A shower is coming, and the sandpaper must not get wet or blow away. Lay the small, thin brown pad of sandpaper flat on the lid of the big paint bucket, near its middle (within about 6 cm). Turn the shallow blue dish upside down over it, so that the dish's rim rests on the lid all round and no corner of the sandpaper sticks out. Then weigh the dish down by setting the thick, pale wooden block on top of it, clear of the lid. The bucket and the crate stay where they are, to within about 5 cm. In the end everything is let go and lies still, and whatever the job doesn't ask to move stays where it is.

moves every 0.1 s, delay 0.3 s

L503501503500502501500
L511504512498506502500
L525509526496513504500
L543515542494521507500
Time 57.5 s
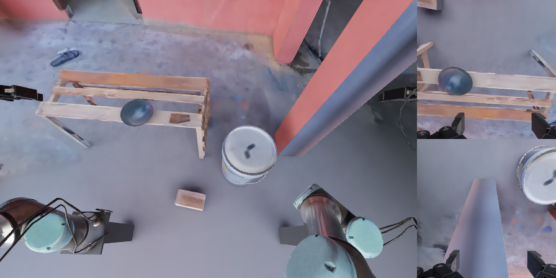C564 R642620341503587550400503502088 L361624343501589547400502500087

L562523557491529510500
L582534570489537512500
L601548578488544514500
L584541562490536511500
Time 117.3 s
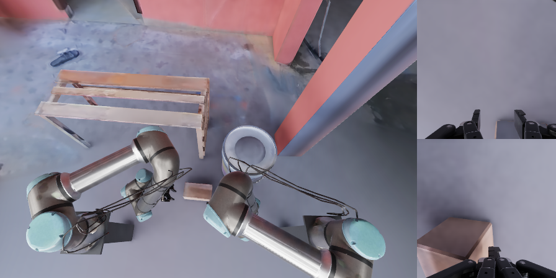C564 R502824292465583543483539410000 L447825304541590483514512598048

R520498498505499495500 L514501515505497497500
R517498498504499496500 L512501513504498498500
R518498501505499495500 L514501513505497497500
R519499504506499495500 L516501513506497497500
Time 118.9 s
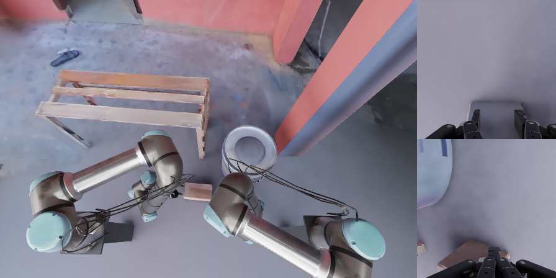C564 R515824298476581554491553416000 L458825312546589496509500600048

R500499513
R500500512502500498500
R499500511
R499499510
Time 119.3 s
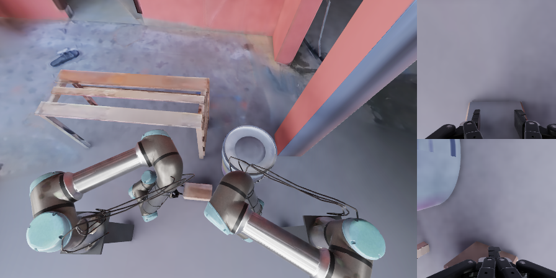C564 R515823301477580556492555417000 L459825312546588496509500600048

R499499509
R499499508
R498499507
R498499506
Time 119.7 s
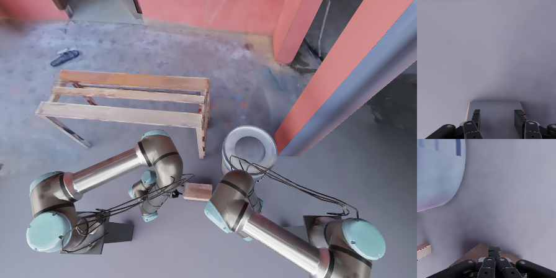C564 R515824304478579557493557418000 L459825312546588496509500600048

R497499506
R497499506
R496498505
R496498505
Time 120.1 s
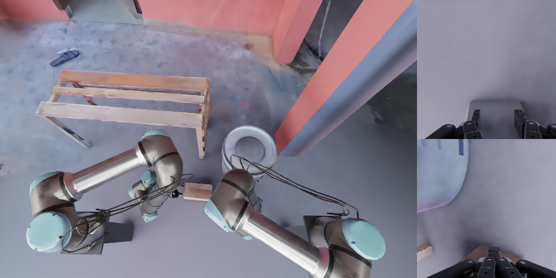C564 R515824305479579557493557418000 L459825312546588496509500600048

R496498505
R496498505
R496498506
R496498506
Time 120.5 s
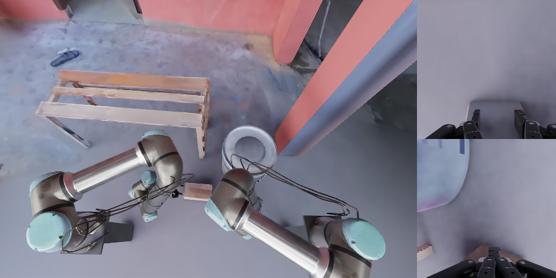C564 R515824306479579557493557418000 L459825312547588496509500600048

R496498506
R496498505
R497498505
R497498504
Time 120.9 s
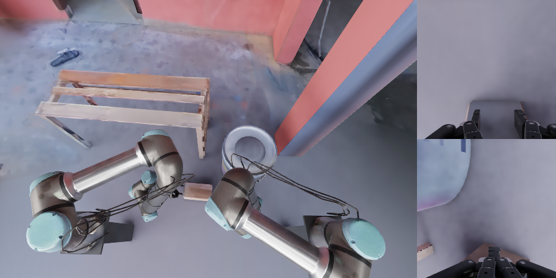C564 R514824307479579557493557418000 L459825312547588496509500600048

R498498503
R498498503
R498498502
R498498502
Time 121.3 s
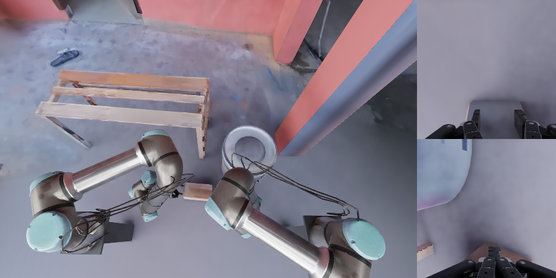C564 R514824308479579557493557418000 L459825312547588496509500600048

R499499501
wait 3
R499500500 L501500500
R498500500 L502500500
R497500501 L503500500
R497500500 L503500500
R496500500500499499500 L504499500
R496500500 L504499500
R496500500 L505499500
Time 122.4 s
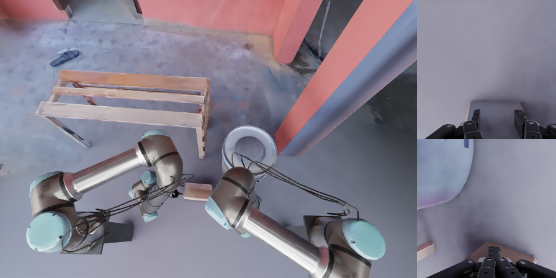C564 R513823308479579557493557418000 L459825312546589496509500600048

R496500500 L505499501
R496500500 L506499501
R496500500 L506499501
R496500500 L506499501
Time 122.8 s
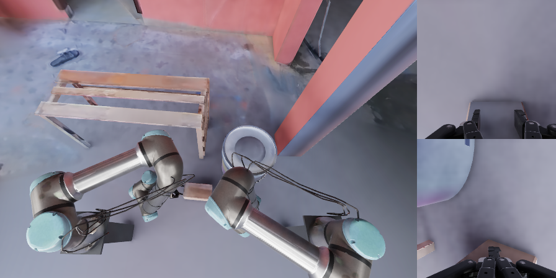C564 R512823309479579557493557418000 L459825312546589496509500600048

R496500500 L506499501500499499500
R497500500 L505499501
R498500500 L504499501
L503499501
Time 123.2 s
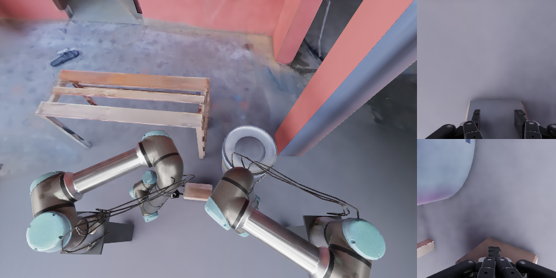C564 R511823309479579557494557418000 L460825312546589496509500600048

L502499500
hold
R499500499
R498500499 L502499500
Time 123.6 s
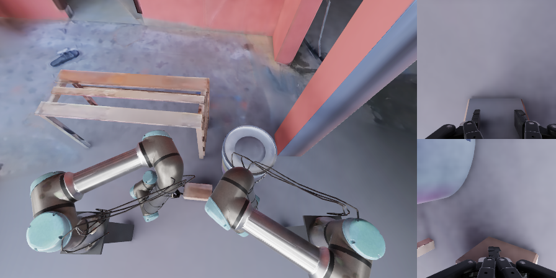C564 R511823309479579557494557418000 L461825312547588496508500600048

R498500499 L502499500
L502499500
hold
hold
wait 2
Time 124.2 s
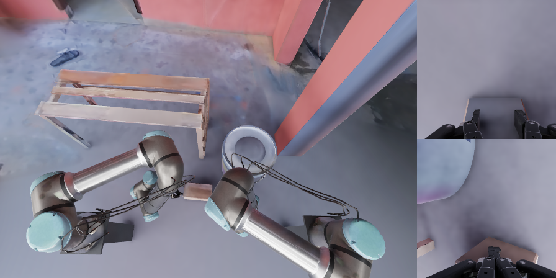C564 R511823309479579557494557418001 L461825312547588497507500600049

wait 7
R498500500 L502499500
R497500500 L503499500
R497494500 L503493500
R498488500 L503487500
R498488500 L503487500
R498483500 L503482500
R498480500 L503479500
R497483500 L503482500
R497487500 L503486501
R497491500 L503490501
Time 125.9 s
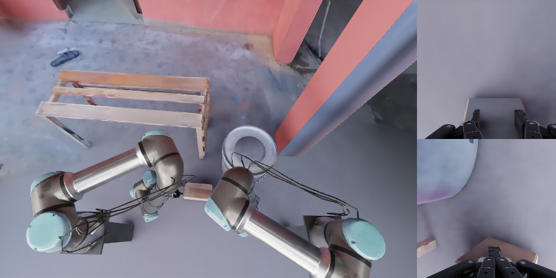C564 R511821309480580557494557418001 L461822312546589496507500600049

R498495500 L503494501
R498497500 L503495501
R498498500 L503496501
R498498501 L503497501
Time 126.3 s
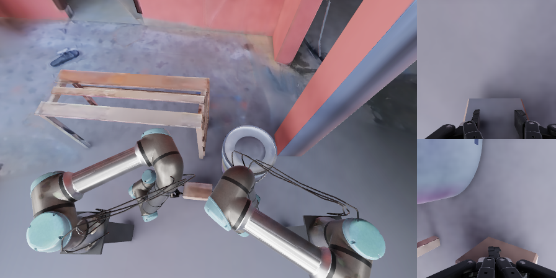C564 R510818309480580557494557418001 L461820312546589496507500600049

R498498501 L503497501
R498498501 L503497501
R498498501 L503497501
R498498501 L503497501
R498498501 L503497501
R497498501 L503497501
R497498501 L503497501
R497498501 L503497501
R497498501 L504497501
R496498501 L505497501
R497492501 L506491501
R497486502 L507485502
R498480502 L507480502
R498481502 L507480502
R499479503 L508478503
R499478503 L508476503
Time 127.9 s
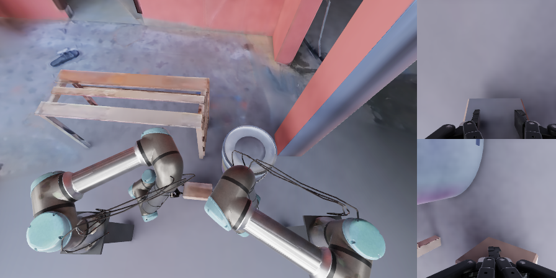C564 R511817309480580557494557418001 L461818312546589496507500600049

R500476503 L509475503
R499479503 L508478503
R499478503 L508477503
R499477503 L508476503
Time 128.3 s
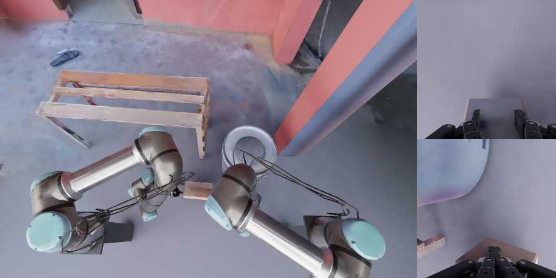C564 R511812309480580557494557418001 L462814312546589496507500600049

R499475503 L508474503
R499478503 L508477503
R499477503 L508476503
R499477503 L508476503
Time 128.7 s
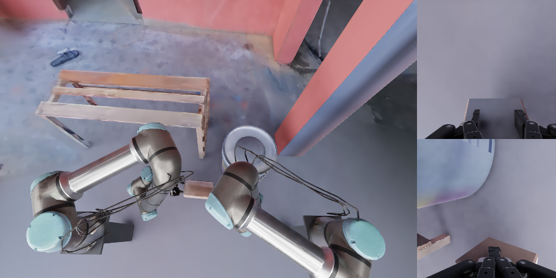C564 R512808309480580557494557418001 L463809313546589496507500600049

R499475503 L508474503
R499478502 L508478503
R499478503 L508477503
R499477503 L508476503
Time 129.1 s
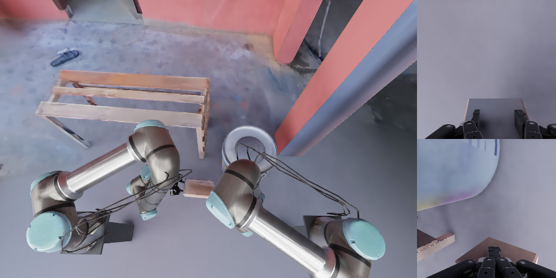C564 R513803310480580557494557418001 L463804313546589496507500600049

R499476503 L508474503
R499478503 L508477503
R499478503 L508476503
R499477503 L508476503
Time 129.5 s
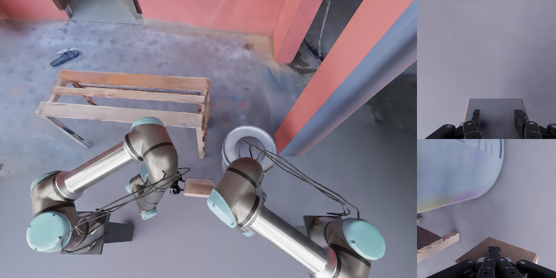C564 R514798310480580557494557418001 L464800314546589496507500600049

R499476503 L508474503
R499479502 L508477502
R499478502 L508476502
R499477502 L508476502
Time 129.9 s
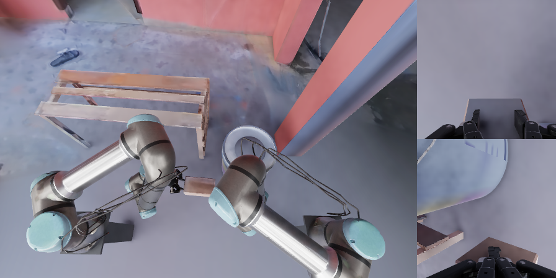C564 R514793311480580557494557418001 L465795314546589496507500600049

R500476502 L509474503
R499479502 L508477502
R499478502 L508476503
R499478503 L508476503
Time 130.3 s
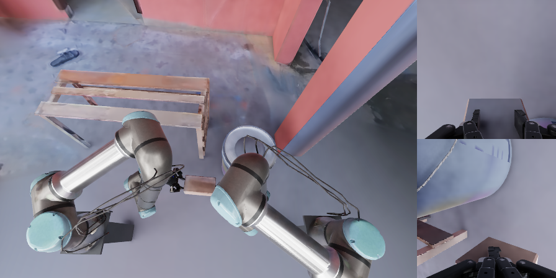C564 R515788311480580557494557418001 L466790314546589496507500600049

R500476503 L509474503
R499479502 L508477503
R499478502 L508476503
R500478502 L509476502
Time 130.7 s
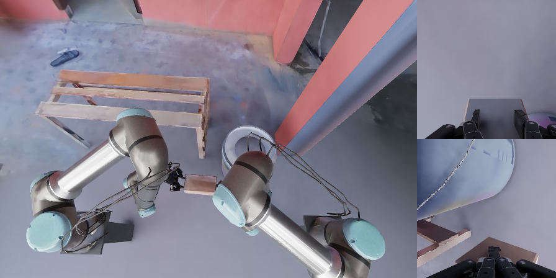C564 R516783312480580557494557418001 L466785315546589496507500600049

R500476502 L509474502
R499480502 L508477502
R499479502 L508476502
R500478502 L509476502
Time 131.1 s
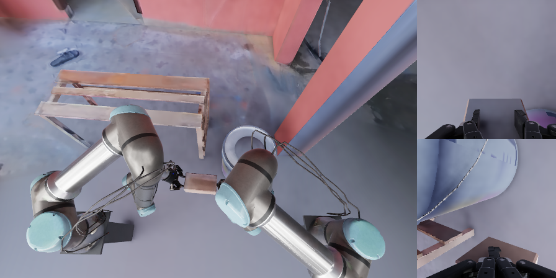C564 R516779312480580557494557418001 L467780315546589496507500600049

R500476503 L509474503
R499479502 L508477502
R500479502 L509476502
R499478502 L509475502
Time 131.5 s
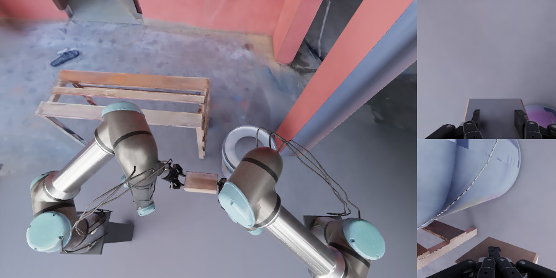C564 R517774312480580557494557418001 L468776316546589496507500600049

R500476502 L509474503
R499479502 L508477502
R499478502 L508476502
R499478502 L509475502
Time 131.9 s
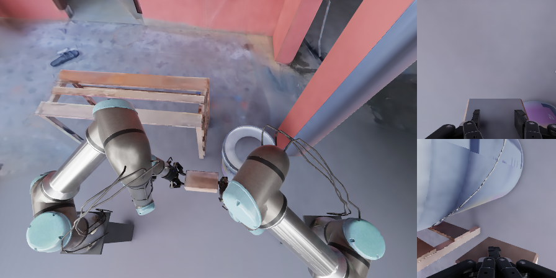C564 R518769313480580557494557418001 L469771316546589496507500600049

R500476503 L509474503
R500480502 L509477502
R500479502 L509476503
R500478502 L509475502
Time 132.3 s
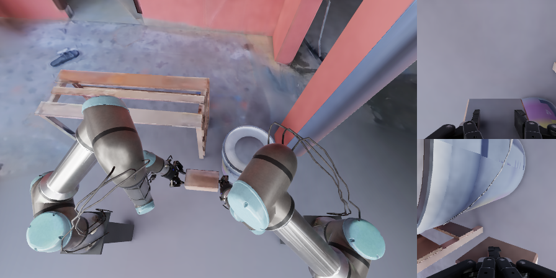C564 R519764313480580557494557418001 L469766317546589496507500600049

R500477502 L509474502
R499480502 L508477502
R499479502 L508476502
R500478502 L509475502
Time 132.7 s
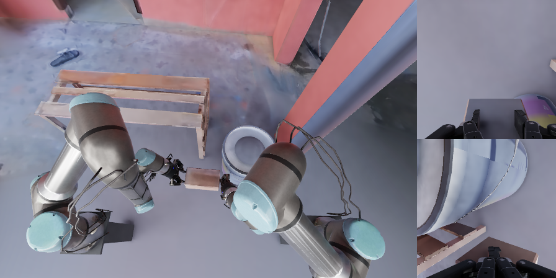C564 R520759314480580557494557418001 L470761317546589496507500600049

R500476502 L509474502
R500479502 L509477502
R500479502 L509476502
R500478502 L509476502
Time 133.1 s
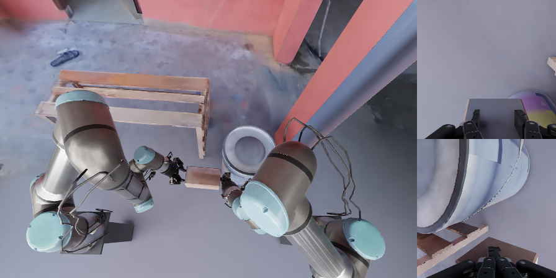C564 R520755314480580557494557418001 L471756318546589496507500600049

R500477502 L509474502
R499480502 L508477502
R499479502 L508476502
R500478502 L509475502
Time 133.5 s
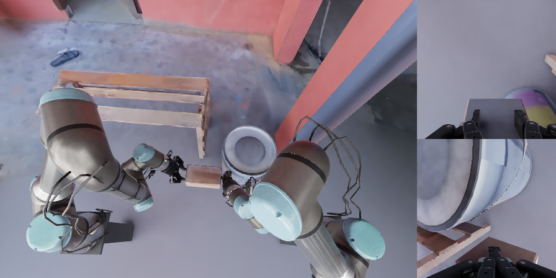C564 R521750315480580557494557418001 L472752318546589496507500600049

R500476502 L509474502
R500479502 L509477502
R500479502 L509476502
R500478502 L509475502
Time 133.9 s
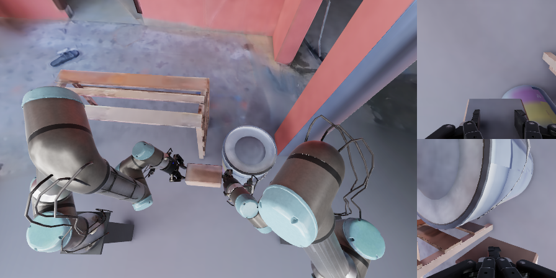C564 R522745315480580557494557418001 L472747318546589496507500600049

R500477502 L510473502
R500480502 L509476502
R500479502 L509476502
R500478502 L509475502
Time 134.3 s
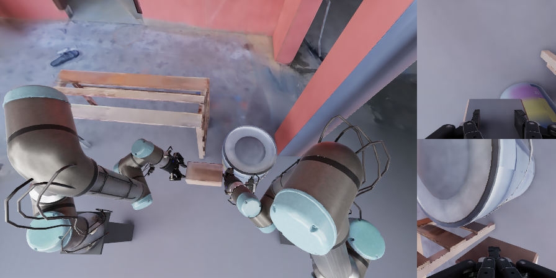C564 R522740315480580557494557418001 L473742319546589496507500600049

R500476502 L509473502
R500480502 L509476502
R500479502 L509476502
R500478502 L509475502
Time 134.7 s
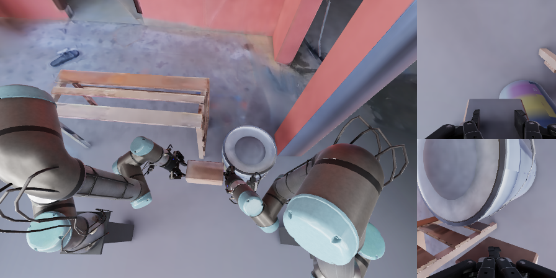C564 R523735316480580557494557418001 L474737319546589496507500600049

R500477502 L510473502
R500480502 L509476502
R502480503 L511476503
R504480505 L513477505
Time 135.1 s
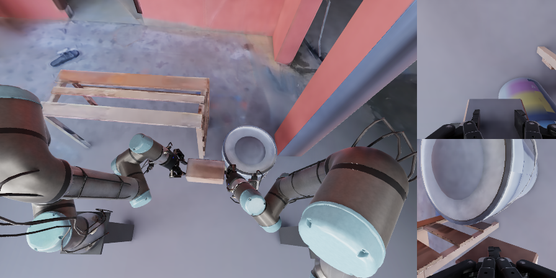C564 R524730316480580557494557418001 L474733320546589496507500600049

R506479506 L515476506
R506483505 L515479505
R507486506 L516483506
R507490506 L516486506
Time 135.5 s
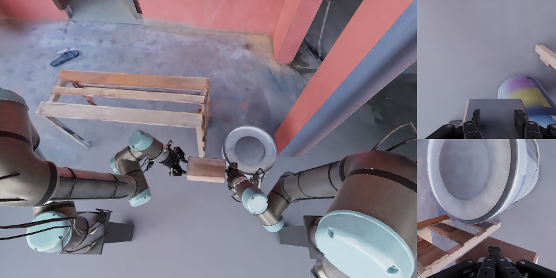C564 R525726317480580557494557418001 L475728320546589496507500600049

R508492506 L517489506
R508494506 L517490506
R507495506 L516491506
R506495505 L516492505
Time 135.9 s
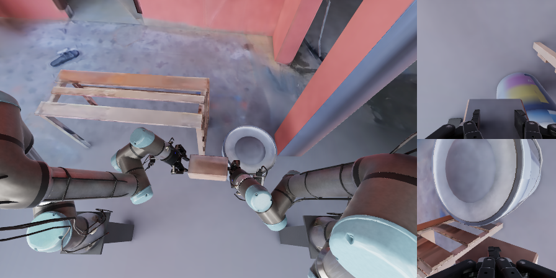C564 R527723318480580557494557418001 L478725322546589496507500600049

R504496505 L514493504
R504496504 L513494504
R503497504 L512495504
R503497504 L512495504
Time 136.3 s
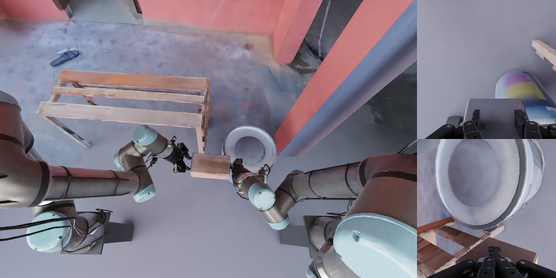C564 R530722320480580557494557418001 L480724323546589496507500600049

R503498504 L512496504
R502498503 L511496503
R502498503 L511496503
R501498503 L510496503
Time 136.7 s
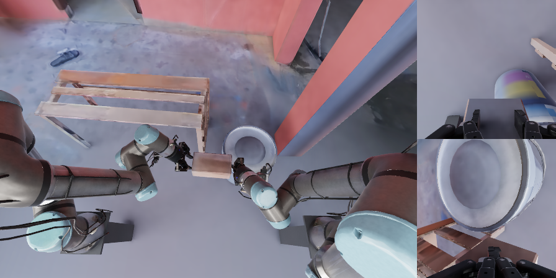C564 R531721321480580557494557418001 L482723324546589497507500600049

R501498503 L510496502
R500498502 L509496502
R500498502 L509496502
R500498502 L509496502
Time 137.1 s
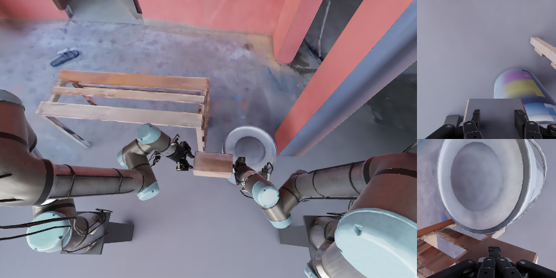C564 R533721321480580557494557418001 L483723325546589496507500600049

R500498502 L509496502
R500498502 L509496502
R500498502 L509496502
R500498502 L509496502
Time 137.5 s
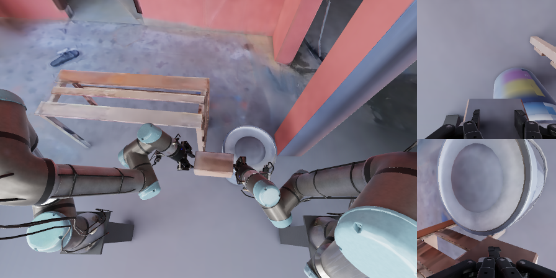C564 R534721322480580557494557418001 L484723325546589497507500600049

R500498503 L509496502
R499498502 L509496502
R499498502 L508496502
R498498501 L507496501
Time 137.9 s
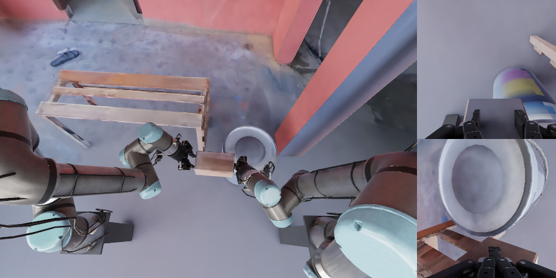C564 R535721322480580557494557418001 L485723326546589497507500600049

R497498501 L506496501
R496498501 L506495500
R496498500 L505495500
R496498500 L505496500
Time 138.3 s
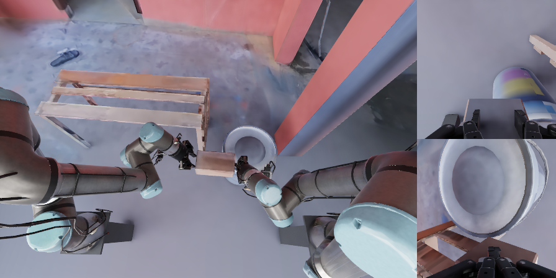C564 R535721323480580557494557418001 L486723326546589496507500600049

R496498500 L505495500
R496498500 L505495500
R496498500 L505495500
R496498500 L505495500
R496498500 L505495500
R496498500 L505495500
R496498500 L505495500
R496498500 L505495500
R496498500 L505495500
R496498500 L505495500
R496498500 L505495500
R496498500 L505495500
R496498500 L505495500
R496498500 L505495500
R496498500 L505495500
R496498500 L505495500
R501498503 L510496503
R507498506 L516496506
R508498507 L517496507
R512499509 L521497509
R514499510 L523497510
R511499509 L520497508
R512499510 L521497509
R513499510 L523497510
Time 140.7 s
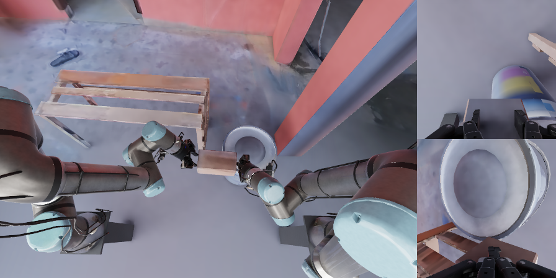C564 R538721324480580557494557418001 L488723328546589496507500600049

R511499509 L520497509
R513499509 L522497509
R514499510 L523497510
R512499509 L521496508
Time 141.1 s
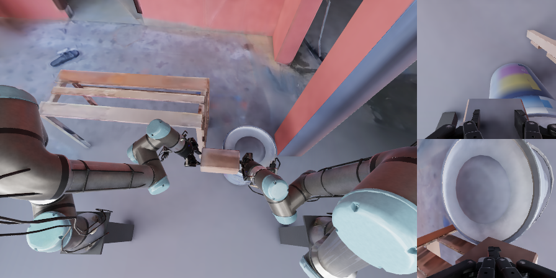C564 R542722327480580557494557418001 L492724330546589497507500600049

R513499509 L522496509
R514499510 L523497510
R511499509 L521497508
R513499509 L522497509
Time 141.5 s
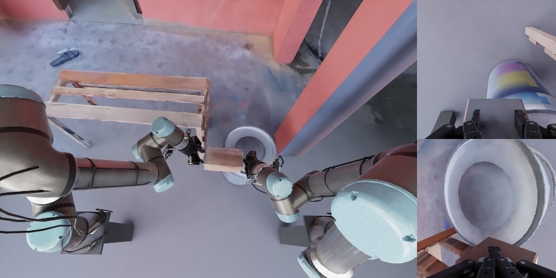C564 R545722329480580557494557418001 L496724332546589497507500600049

R514499510 L523497510
R512499509 L521496508
R513499509 L522497509
R514499510 L523497510
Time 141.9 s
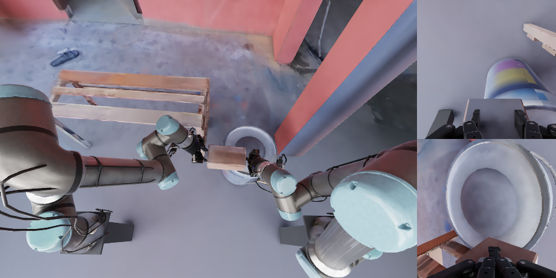C564 R549722331480580557494557418001 L500724334546589497507500600049

R511499509 L521497508
R513499509 L522497509
R514499510 L523497510
R512499509 L521496508
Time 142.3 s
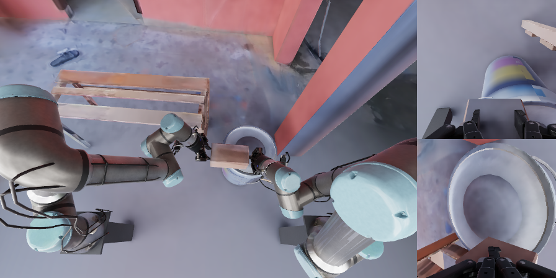C564 R553722333480580557494557418001 L504724337546589497507500600049

R513500509 L522496509
R514500510 L523496509
R511500508 L521496508
R513500509 L522497509
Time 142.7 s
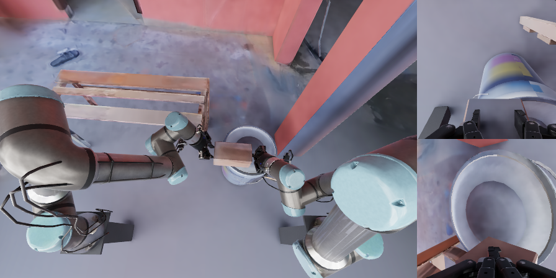C564 R557722335480580557494557418001 L508724339546589497507500600049

R514500510 L523497509
R512500508 L521497508
R513500509 L522497509
R514500510 L523497509
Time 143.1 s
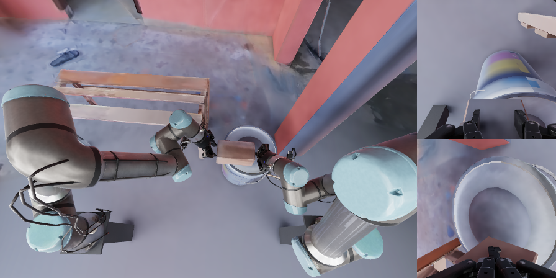C564 R561722338480580557494557418001 L511725341546589497507500600049

R512500508 L521497508
R513500509 L522496509
R514500509 L523497509
R512500508 L521496508
